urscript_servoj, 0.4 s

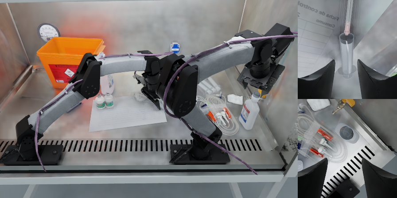R joints -63 54 61 -57 -12 -14, 129 -502 219, 46 -46 -76, -71 -71 0, 58. L joints -60 152 142 -68 -7 -99, 265 -182 25, 21 -10 -97, 61 -76 21, 38. Camera -472 -128 681, 76 0 -64, 0 -100 -1
servoj([-1.0973, 0.9492, 1.0584, -0.9925, -0.2066, -0.2372]) # right
rq_move(85) # right
servoj([-1.0503, 2.6587, 2.4738, -1.1938, -0.1274, -1.7275]) # left
rq_move(144) # left

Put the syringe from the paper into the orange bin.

rq_move(84) # right
servoj([-1.0403, 2.6778, 2.4875, -1.1954, -0.1248, -1.7410]) # left
